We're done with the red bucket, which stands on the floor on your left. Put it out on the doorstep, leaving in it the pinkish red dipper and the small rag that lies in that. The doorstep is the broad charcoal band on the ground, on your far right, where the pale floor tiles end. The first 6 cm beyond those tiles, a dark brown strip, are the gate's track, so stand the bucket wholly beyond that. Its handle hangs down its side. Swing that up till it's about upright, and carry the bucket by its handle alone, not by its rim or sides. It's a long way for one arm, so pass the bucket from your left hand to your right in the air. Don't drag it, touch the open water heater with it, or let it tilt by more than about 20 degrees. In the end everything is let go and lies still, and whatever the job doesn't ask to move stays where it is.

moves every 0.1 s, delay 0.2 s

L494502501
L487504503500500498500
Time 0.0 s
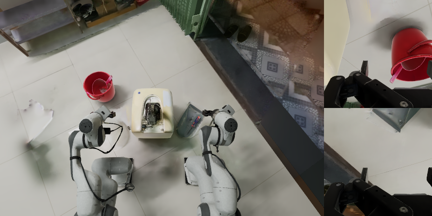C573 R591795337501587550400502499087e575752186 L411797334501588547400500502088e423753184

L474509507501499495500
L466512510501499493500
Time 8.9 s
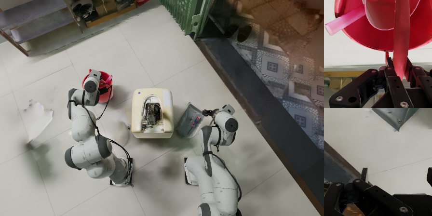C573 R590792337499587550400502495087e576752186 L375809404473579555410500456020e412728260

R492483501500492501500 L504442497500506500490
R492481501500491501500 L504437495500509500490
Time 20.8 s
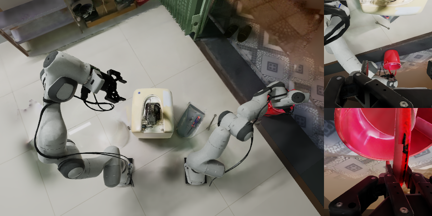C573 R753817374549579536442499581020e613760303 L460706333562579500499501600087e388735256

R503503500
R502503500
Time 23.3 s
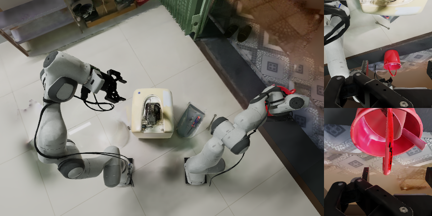C573 R731795358550579537441500581087e593736284 L460706333562579500499501600087e388735256

R501499498
R501498498
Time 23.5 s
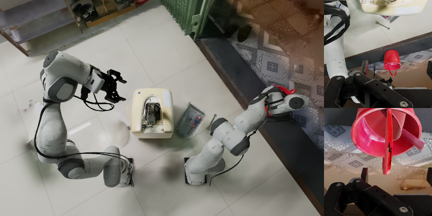C573 R730795358550579537441500581087e593735283 L460706333562579500499501600087e388735256

R501498499
R501498499
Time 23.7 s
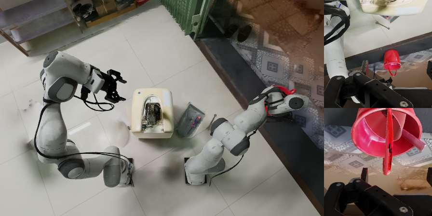C573 R730795358550578536441500581087e593735283 L460706333562579500499501600087e388735256

R500498499
hold
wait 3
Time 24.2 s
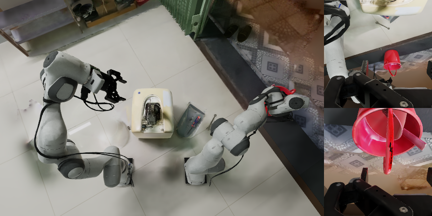C573 R730794358550578537441500581087e593735283 L460706333562579500499501600087e388735256

hold
hold
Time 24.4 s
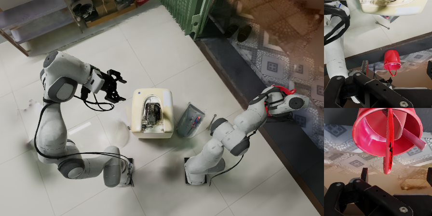C573 R730794358550578536441500581087e593735283 L460706333562579500499501600087e388735256

hold
hold
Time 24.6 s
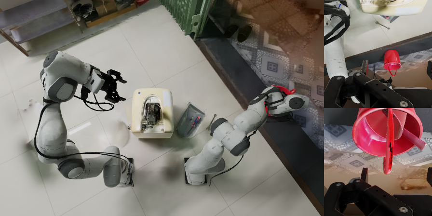C573 R730794358550578537441500581087e593735283 L460706333562579500499501600087e388735256

hold
hold
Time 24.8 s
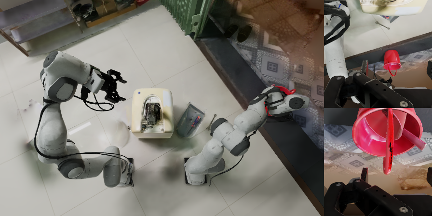C573 R730794358550578537441500581087e593735283 L460706333562579500499501600087e388735256

hold
hold
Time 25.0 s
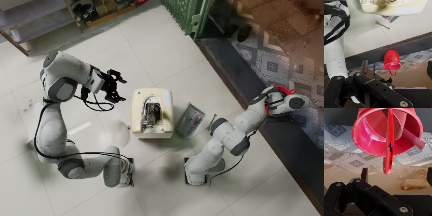C573 R730794358550578537441500581087e593735283 L460706333562579500499501600087e388735256

hold
hold
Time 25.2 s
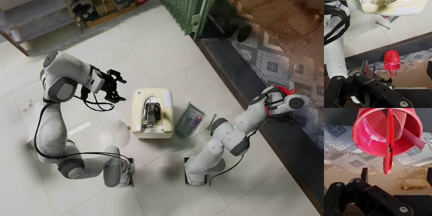C573 R730794358550578537441500581087e593735283 L460706333562579500499501600087e388735256

done
